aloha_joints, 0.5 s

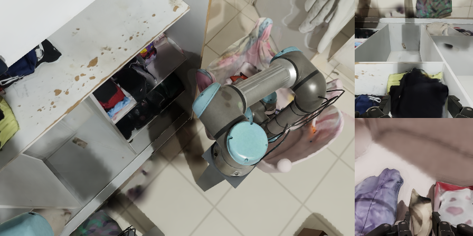R joints -10 21 80 -197 -106 -111, -18 -701 -720, -28 -5 -96, -17 99 0, 35. L joints 73 -126 113 -103 -81 -15, 377 320 298, 45 3 -89, -2 100 2, 88. Camera 13 18 907, 21 -21 -95, -71 -71 0
[1.273, -2.191, 1.970, -1.798, -1.408, -0.270, 1.00, -0.180, 0.370, 1.396, -3.442, -1.848, -1.930, 0.40]

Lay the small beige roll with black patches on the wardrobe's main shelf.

[1.273, -2.191, 1.970, -1.798, -1.408, -0.270, 1.00, -0.154, 0.318, 1.445, -3.423, -1.853, -1.933, 0.00]
